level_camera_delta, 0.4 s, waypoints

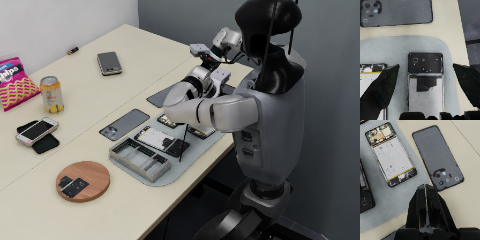R 59 845 1334, -58 77 -26, -40 1 92, 2. L 130 857 1202, 42 79 45, 76 -3 -65, 81. Camera 910, 0 61 79, 100 0 0

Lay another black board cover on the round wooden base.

R500500500500500500499 L502522504501502501501
